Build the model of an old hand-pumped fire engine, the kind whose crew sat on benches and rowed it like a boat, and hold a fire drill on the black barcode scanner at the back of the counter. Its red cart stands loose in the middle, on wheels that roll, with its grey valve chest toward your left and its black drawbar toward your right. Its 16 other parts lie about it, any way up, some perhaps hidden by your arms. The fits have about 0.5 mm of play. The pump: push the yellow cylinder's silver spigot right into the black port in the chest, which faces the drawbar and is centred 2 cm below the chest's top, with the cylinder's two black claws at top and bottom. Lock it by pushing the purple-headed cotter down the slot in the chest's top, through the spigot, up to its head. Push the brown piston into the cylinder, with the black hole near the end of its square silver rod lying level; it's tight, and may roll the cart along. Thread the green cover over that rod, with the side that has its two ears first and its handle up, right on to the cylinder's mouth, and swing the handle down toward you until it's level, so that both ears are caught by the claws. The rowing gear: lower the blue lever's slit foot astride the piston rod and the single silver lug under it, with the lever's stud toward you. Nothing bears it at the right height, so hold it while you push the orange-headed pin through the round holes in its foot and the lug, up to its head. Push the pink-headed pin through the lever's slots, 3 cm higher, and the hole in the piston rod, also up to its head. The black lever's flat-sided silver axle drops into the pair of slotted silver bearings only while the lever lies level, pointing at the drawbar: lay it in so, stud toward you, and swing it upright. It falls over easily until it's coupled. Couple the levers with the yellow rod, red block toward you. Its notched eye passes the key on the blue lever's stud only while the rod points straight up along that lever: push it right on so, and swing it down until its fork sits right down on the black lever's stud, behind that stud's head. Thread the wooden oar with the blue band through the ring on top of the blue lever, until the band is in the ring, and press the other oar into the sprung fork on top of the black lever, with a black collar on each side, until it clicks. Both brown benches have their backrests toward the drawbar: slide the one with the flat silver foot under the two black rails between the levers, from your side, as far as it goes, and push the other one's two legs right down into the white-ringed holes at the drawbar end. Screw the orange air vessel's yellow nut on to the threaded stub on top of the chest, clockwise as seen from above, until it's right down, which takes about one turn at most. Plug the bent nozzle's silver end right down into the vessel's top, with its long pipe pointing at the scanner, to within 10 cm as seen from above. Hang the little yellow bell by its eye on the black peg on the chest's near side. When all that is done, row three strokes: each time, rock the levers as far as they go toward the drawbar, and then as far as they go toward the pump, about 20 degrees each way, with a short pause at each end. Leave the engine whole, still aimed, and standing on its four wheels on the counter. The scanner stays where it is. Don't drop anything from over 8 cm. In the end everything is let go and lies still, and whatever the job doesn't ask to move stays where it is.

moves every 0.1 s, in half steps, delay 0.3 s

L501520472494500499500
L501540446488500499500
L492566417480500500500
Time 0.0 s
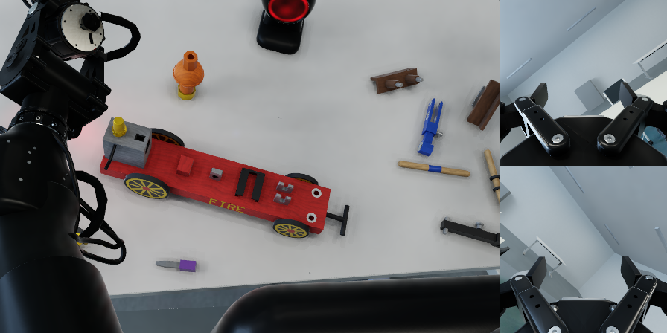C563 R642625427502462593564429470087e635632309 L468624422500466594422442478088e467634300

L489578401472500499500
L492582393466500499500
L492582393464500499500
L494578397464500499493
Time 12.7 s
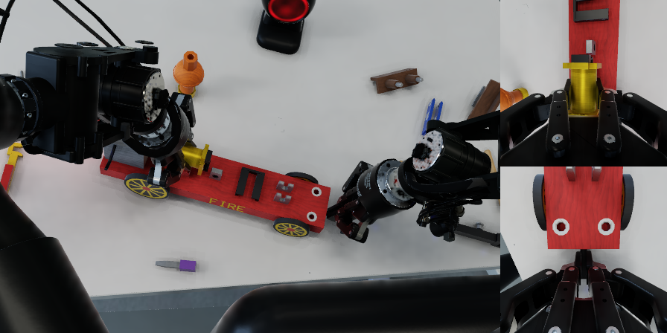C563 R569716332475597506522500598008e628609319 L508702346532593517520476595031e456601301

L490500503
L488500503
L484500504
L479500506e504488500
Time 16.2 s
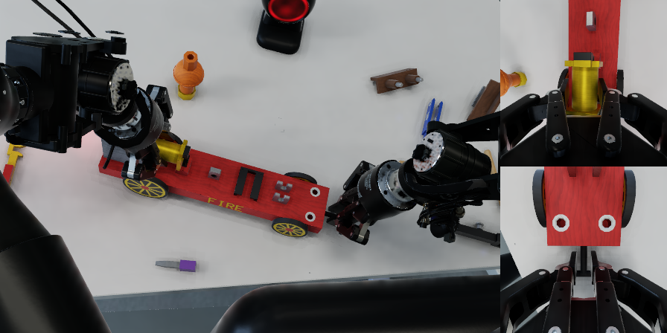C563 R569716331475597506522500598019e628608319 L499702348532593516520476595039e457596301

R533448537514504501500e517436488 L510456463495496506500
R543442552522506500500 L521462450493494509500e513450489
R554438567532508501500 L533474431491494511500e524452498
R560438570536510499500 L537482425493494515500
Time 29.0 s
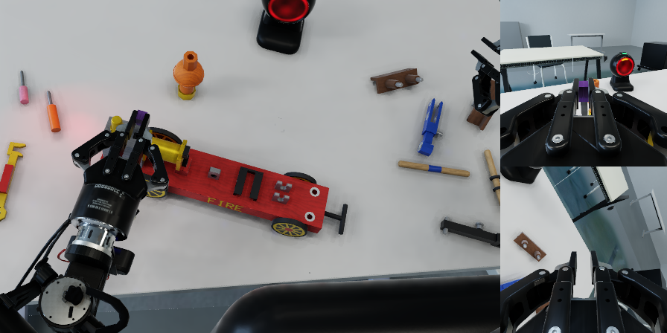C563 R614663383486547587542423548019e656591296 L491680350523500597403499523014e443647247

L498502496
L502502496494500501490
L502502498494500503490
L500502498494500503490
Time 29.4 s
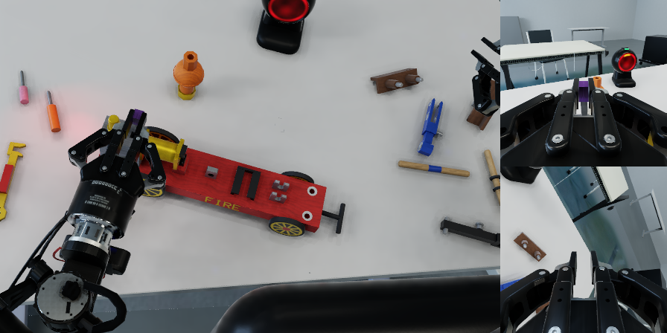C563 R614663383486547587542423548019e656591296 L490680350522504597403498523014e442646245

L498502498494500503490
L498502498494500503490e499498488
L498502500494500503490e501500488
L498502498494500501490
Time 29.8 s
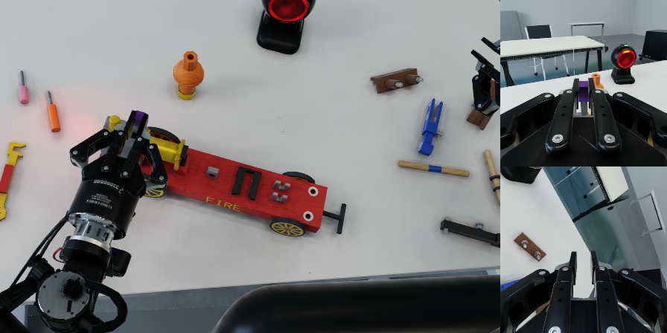C563 R614663383486547587542423548019e656591296 L490680350523508597403498523014e442645245

L500502496494500501490
L500502496494502503490
L500496498
L500490500e501500490
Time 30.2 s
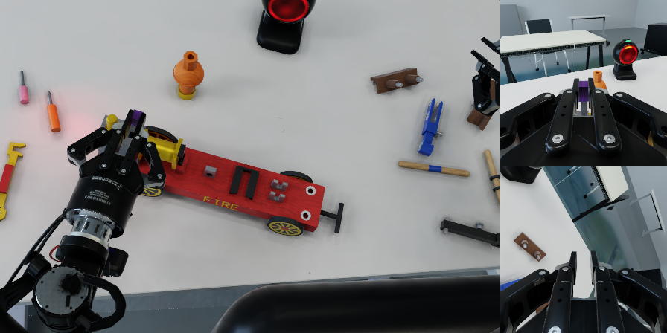C563 R614663383486547587542423548019e656591296 L490680350522512597403497523014e441645243

L502490500e505504490
L504492498
L506494501
L504492500
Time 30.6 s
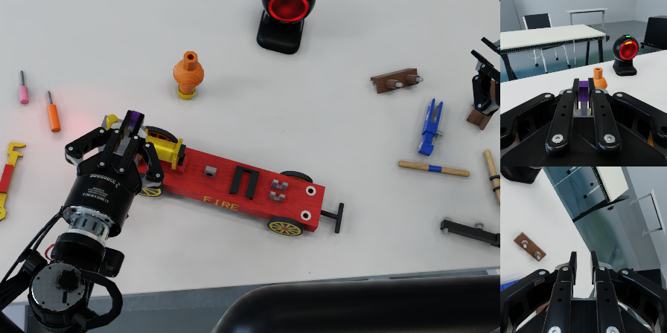C563 R614663383486547587542423548019e656591296 L489680350522515596403495523014e440644243

L504492502
L504492502
L504494502
L504496500
L502498500
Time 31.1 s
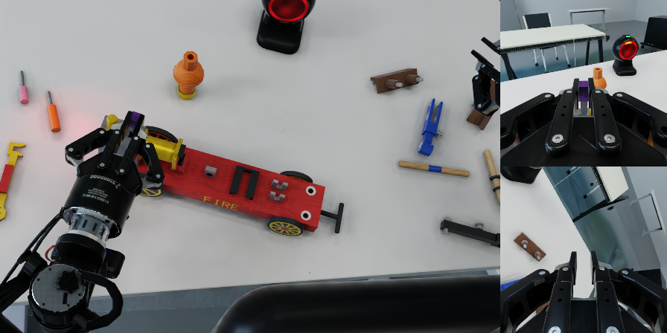C563 R614663383486547587542423548019e656591296 L489680349522516596403496523014e441644242

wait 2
L498500502
L494500503
L491500505502498500490
L491500505
L496500504
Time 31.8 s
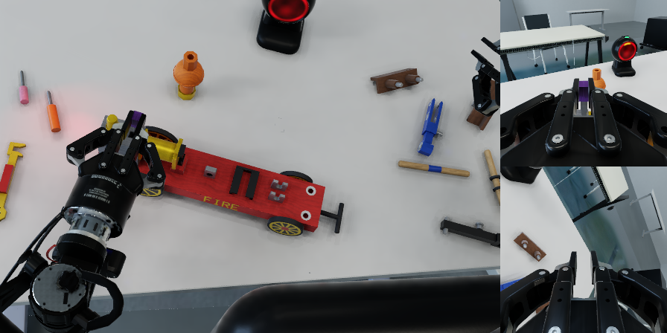C563 R614663383486547587542423548019e656591296 L490679349523515596403496524014e441644242

L496500504
L498502502
L498504502
L500504502
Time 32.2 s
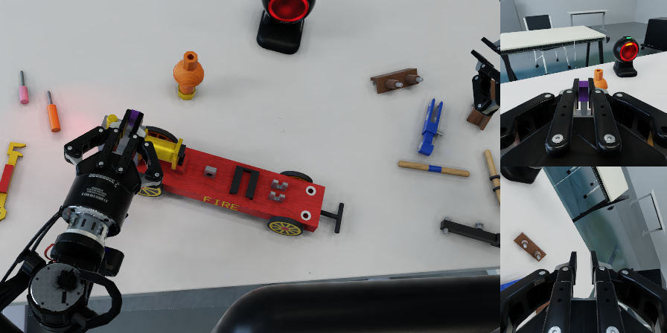C563 R614663383486547587542423548019e656591296 L489680350522515596403496523014e441644242

L500504502
L500504500e509508493
L500506500e509508493
L498514498
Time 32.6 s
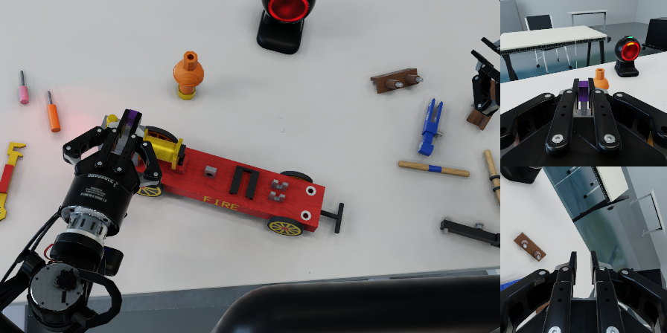C563 R614663383486547587542423548019e656591296 L488680350521514597403496522014e441645242

L498516498
L498518498
L498524496
L498526496
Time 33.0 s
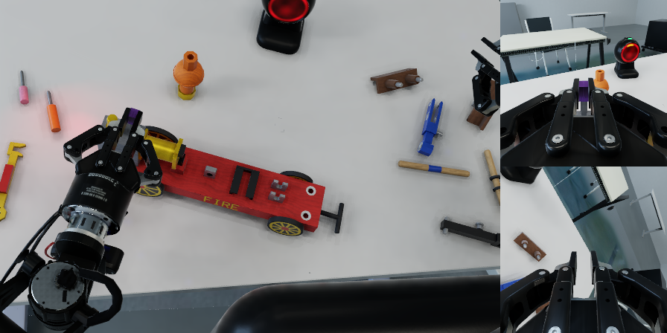C563 R614663383486547587542423548019e656591296 L488680351522513597403496523014e442646242

L500500500500500500490
hold
hold
L498504500
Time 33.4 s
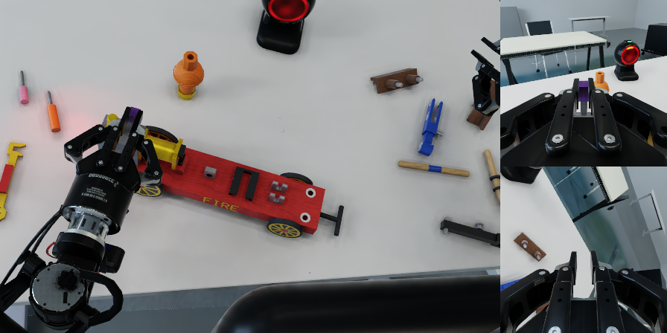C563 R614663383486547587542423548019e656591296 L488680351522511597403496522014e443647242

L498504500
L498504496496502502490
L499502494492504501490
L498496496494504501490
L498492498
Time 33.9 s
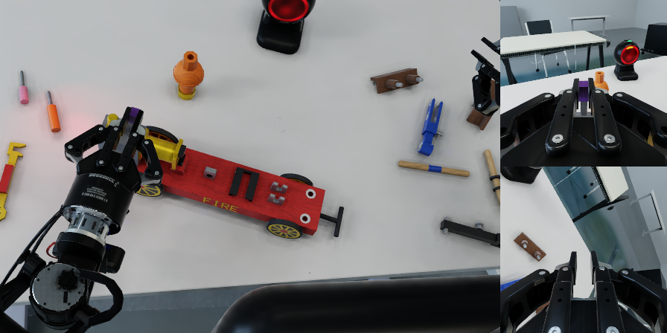C563 R614663383486547587542423548019e656591296 L489680351522512597403496523014e443646242

L500492500
L500494500
hold
hold
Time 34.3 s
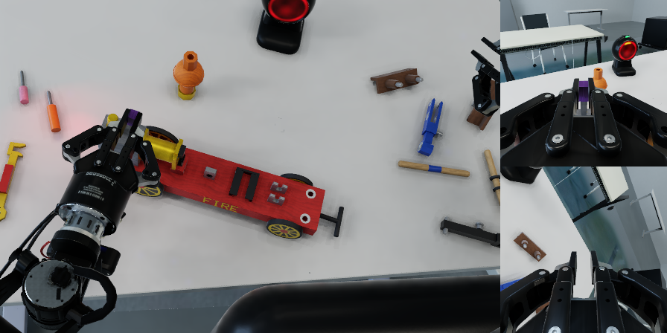C563 R614663383486547587542423548019e656591296 L488680350524515596403496525014e441644242

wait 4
L500502502
L500504504498498500490
L500502504
hold
L500498502
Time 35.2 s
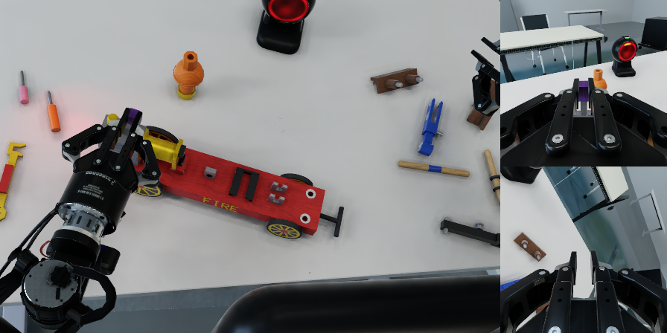C563 R614663383486547587542423548019e656591296 L488680350524515596403496525014e441644241

L500500502
L500502502
L500504502
L502504502
L502506502
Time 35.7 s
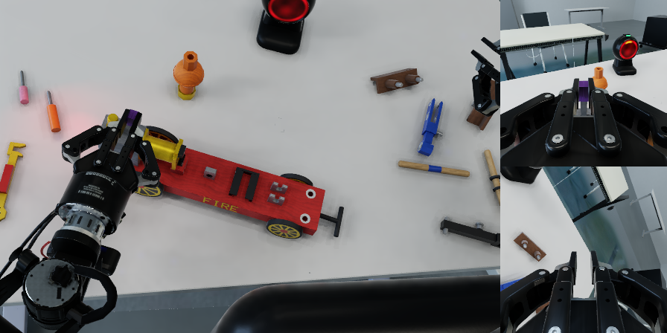C563 R614663383486547587542423548019e656591296 L488680350523516596403496524014e441644241

L502508502
L500510502
L500512500
L502514500
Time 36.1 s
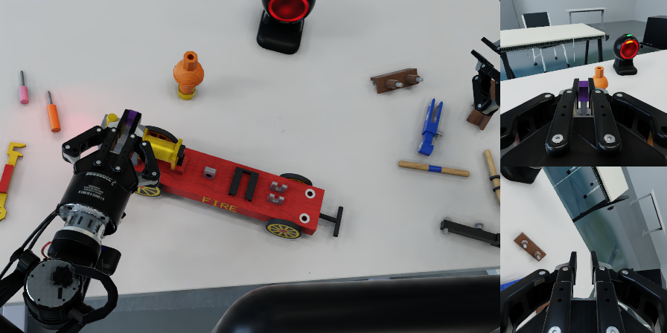C563 R614663383486547587542423548019e656591296 L488681351523516596403496524014e441645242

L502514500
L502514502
L502514502
L502512502
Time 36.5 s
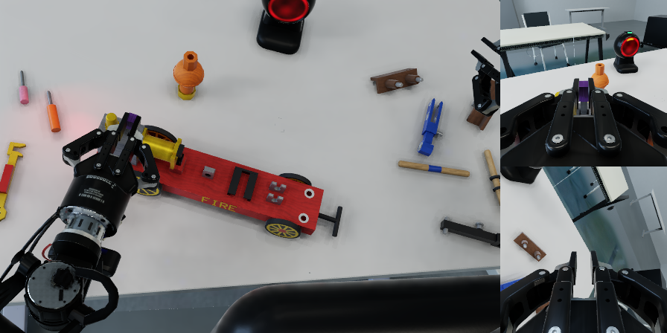C563 R614663383486547587542423548019e656591296 L488683350523516596403496524014e442646242

L502512500
L502512500
L502512502
L502512502
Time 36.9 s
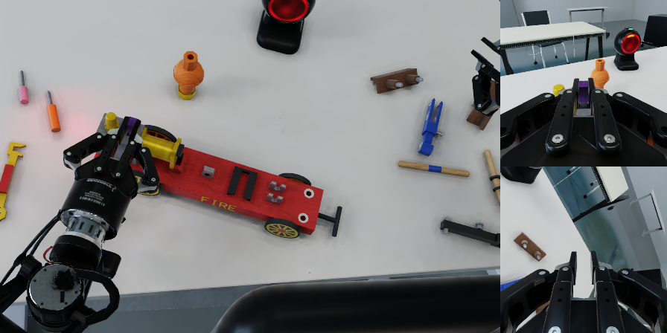C563 R614663383486547587542423548019e656591296 L488686351523516596403496524014e443647242

L502512500
L502514500
L502516500
L502514498
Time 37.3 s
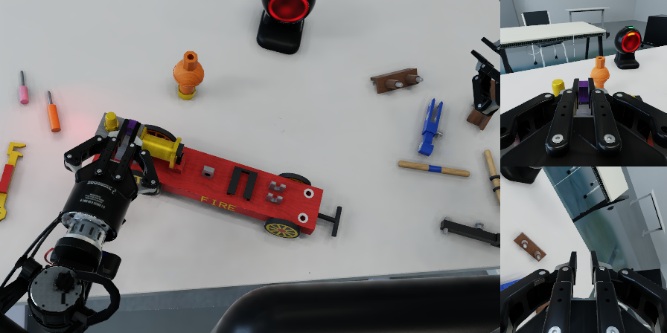C563 R614663383486547587542423548019e656591296 L488688351523515596403496524014e444648242

L500500500500500500490
hold
hold
hold
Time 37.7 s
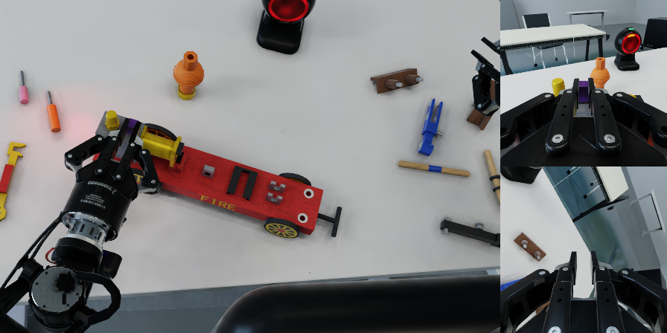C563 R614663383486547587542423548019e656591296 L488688351523514596403496524014e445649243

L500502500500500500514
L500502500500500500509
L502502500500500500506
hold
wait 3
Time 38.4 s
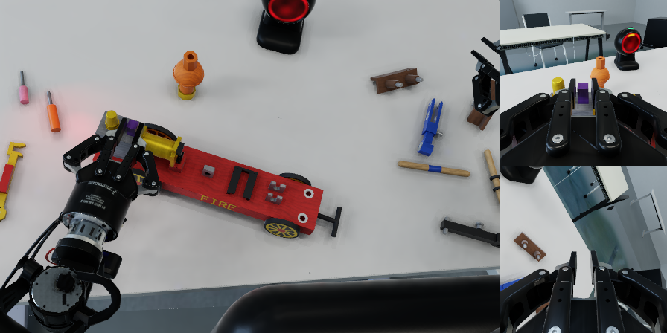C563 R614663383486547587542423548019e656591296 L488688351523514596403497524022e445648242

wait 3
L494490481
L489480463
L478488454497500506500
L472496457495500512500
L460504460488502523500
L452510459483506533500
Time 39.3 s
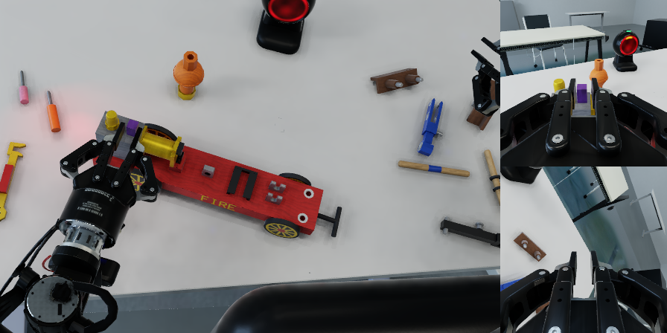C563 R614663383486547587542423548019e656591296 L487686347523514596403496524022e443645240

L451512465484508539500
L455514470484508539500
L456514472482510538500
L456514474482512538500
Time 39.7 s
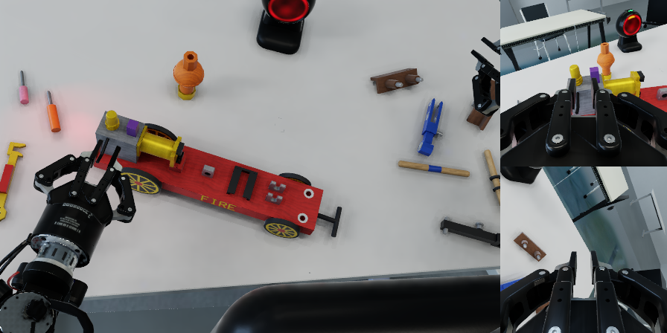C563 R614663383486547587542423548019e656591296 L479687340522526594406481527022e437635236

L453514471478518546500
L449516469473522552500
L445512471473528556500
L445512471470532557500
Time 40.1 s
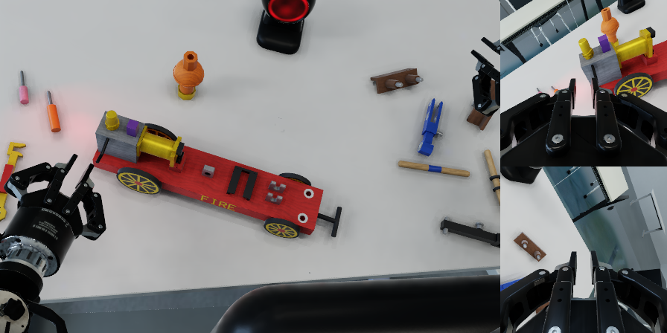C563 R614663383486547587542423548019e656591296 L472690335519540589414463536022e432625236

L443512470469538555505
L444510473469540551505
L438512474467542549505
L440510474466544545500
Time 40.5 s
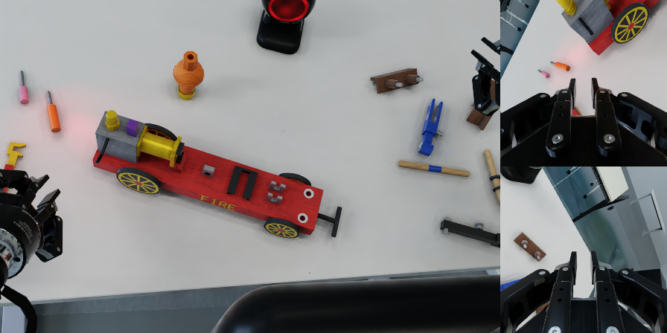C563 R614663383486547587542423548019e656591296 L460695327514568572447444564022e428609241

L438510476466546541500
L440510476466548537500
L440512474465548531500
L440514472463548527500
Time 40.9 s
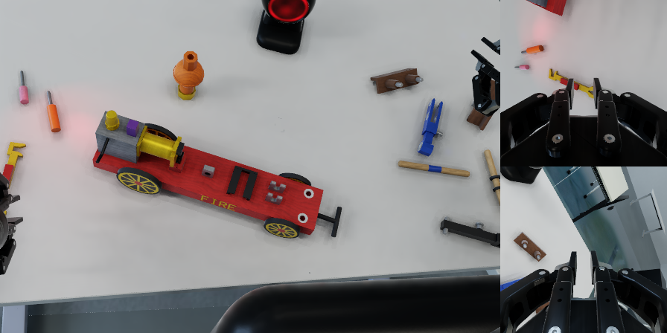C563 R614663383486547587542423548019e656591296 L448699319507588547491453588027e428602244

L440514474466544521500
L437504490472544517500
L440508500481540514500
L442516502483534510500e506502545
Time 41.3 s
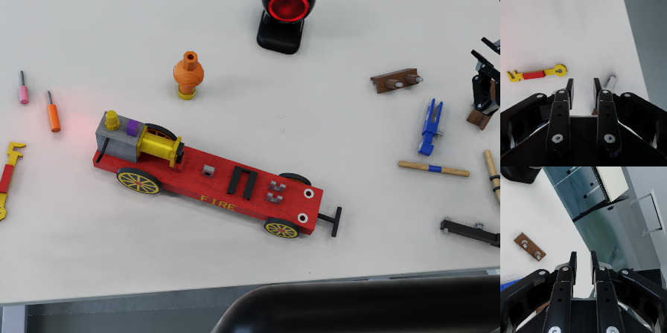C563 R614663383486547587542423548019e656591296 L437703310500598522528479594027e427603248

L470532501491514505500
L489540509
L500528504
L501512492
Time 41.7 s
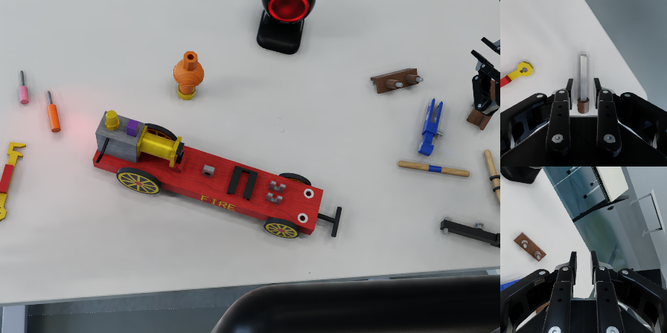C563 R614663383486547587542423548019e656591296 L426708305495600504552500585027e428601258

L500502496
L500502496
L500502496
L500502496
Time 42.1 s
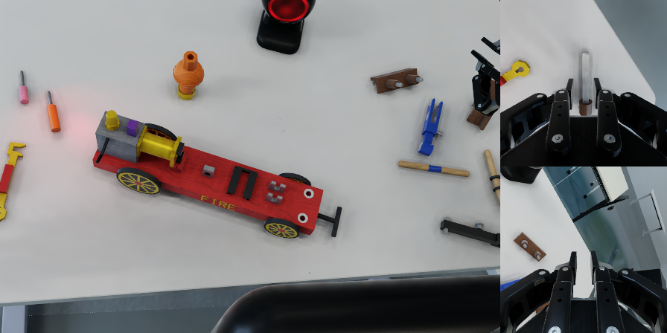C563 R614663383486547587542423548019e656591296 L424712307494600504553500585027e429604261

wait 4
L500516498498502498500
L498532498
L498536498
L500536498
L498526498
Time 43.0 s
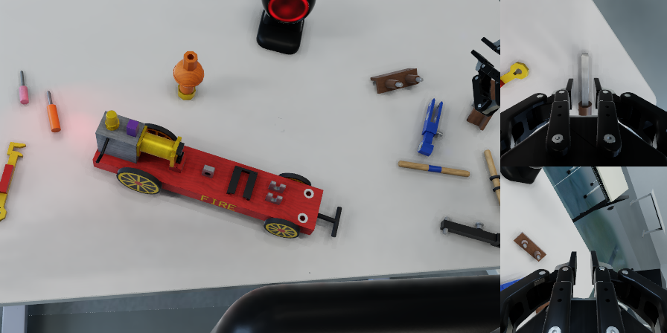C563 R614663383486547587542423548019e656591296 L424714307495600504554500584027e429605262

L498520498e506502521
L498510500500500500472e504496518
L501496514502500500472
L499496510502500500484
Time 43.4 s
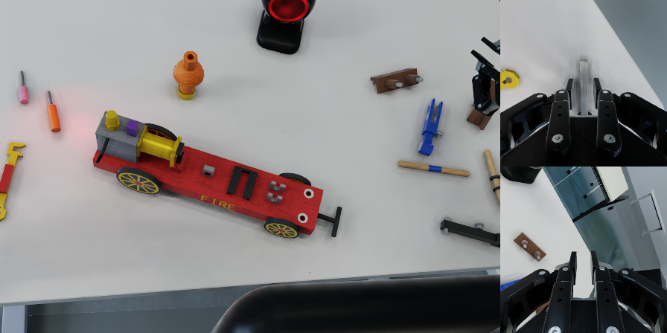C563 R614663383486547587542423548019e656591296 L424721306495600503554500584027e429608265

L497498506502500502490
L498498504500500502490
L500498502500500500490
L500488502
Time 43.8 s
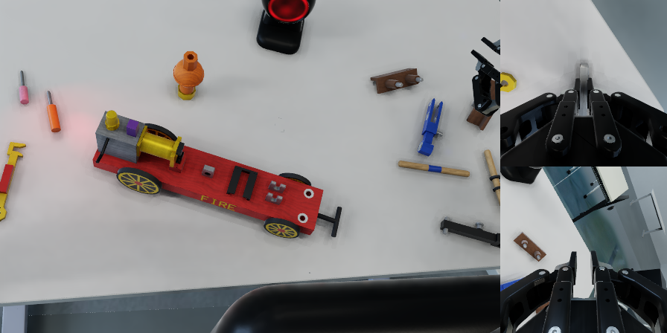C563 R614663383486547587542423548019e656591296 L424721306495600503554500584010e430608266

L498478502
L498464502
L500454504
L497468506
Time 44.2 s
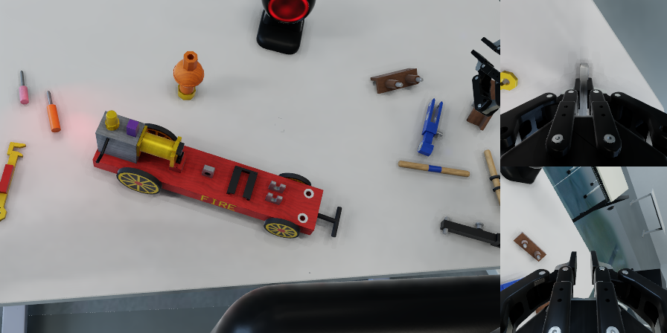C563 R614663383486547587542423548019e656591296 L424720306495600503554500584010e430607266

L498486504
hold
hold
hold
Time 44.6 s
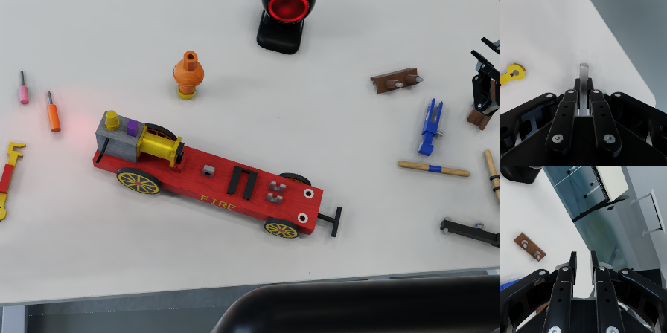C563 R614663383486547587542423548019e656591296 L424714306495600503554500584010e429603264

hold
R482498482499500514500 L512480505502500498490
R463498464497502530500 L523460508502502496490
R451498449493504548500 L554454519509504489490
R447500443490506559500 L580456526514504483490
R449500443486506565500 L594458527516506477490
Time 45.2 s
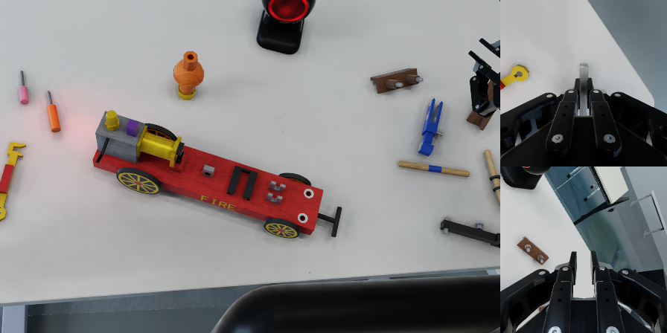C563 R613663382484546587545425548019e657591295 L425713306495600503554500584010e429602263

R451502443482504567500e523526470 L594460529518508476490
R453500447477504568500e523526470 L590460527521508474490
R459508446473504570500 L590460525521506474490e501480486
R459504448471502568500 L586462522521506472490e501484488
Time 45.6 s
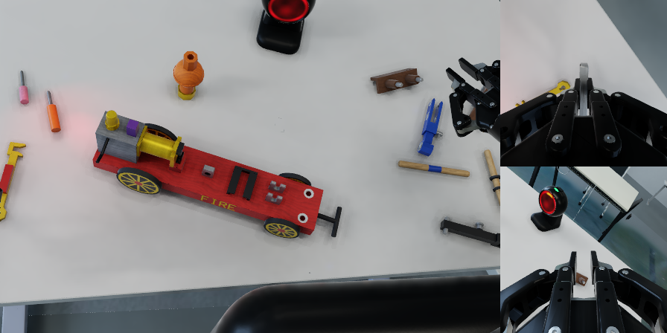C563 R599661370465541584575458551019e660594291 L442703311509599512556485581010e429598258

R457502450469500567500 L588458530523508472490
R454498451467498567500 L586462524523508472490
R456500452464498565500 L584464520523508470490
R456500454460496562500 L583468516523508470490
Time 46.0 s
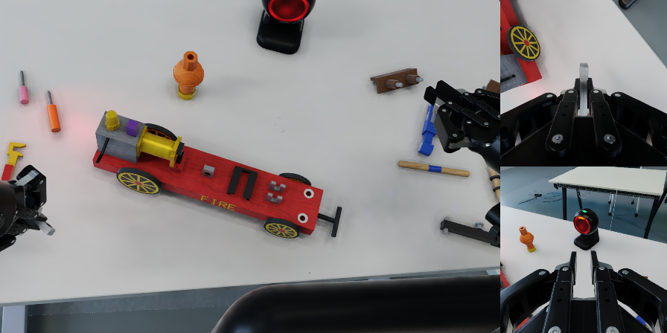C563 R589661359447534578584511553019e664598287 L461695317529592526554462575010e429595255

R452500451458492562500 L583468516523508470490
R453500449456490558500 L583470514523506472490
R453502449452490556500 L585470514523506472490
R449500447453488554500 L587470514521508470490
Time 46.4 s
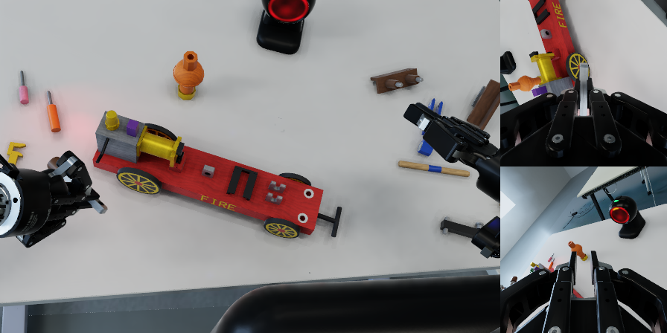C563 R580660349431524568565562544019e664602286 L478687322550577540548438562010e429595254

R445500445451486552500 L587470514521508470490
R445500445454486544500e501548492 L587470514523506472490
R445498447458486538500e501552488 L589470515523506472490
R450506451461490530500 L595468515523506472490
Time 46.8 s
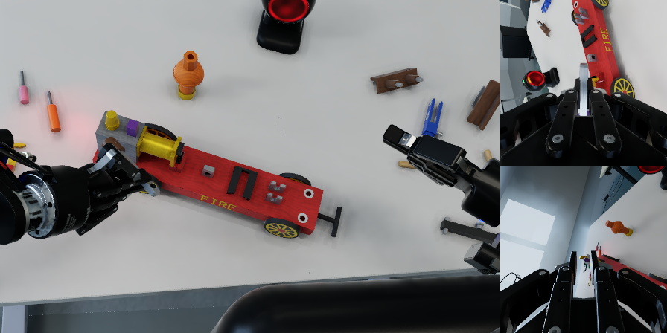C563 R569660339418514555530593520019e664607287 L495679327566557549535419547010e429599258

R449502461470490523500 L595468517521506472490
R449498485485492513500 L597466517521506474490
R451498505495496506500e485548505 L597466517520504476490
R471496509e495540489 L595466517518504478490e529574537
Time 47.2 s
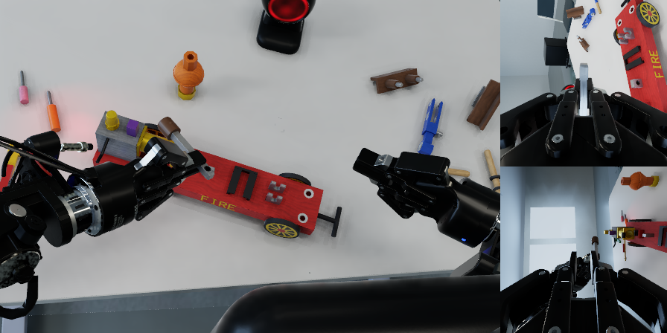C563 R559660329411507545505600494019e663616286 L513671332576534555520407530010e430607266

R490504497 L591468515514504479490e531574531
R498506496 L573478511507502485490
L562482508507502489490
Re504514484 L536490505505502494490
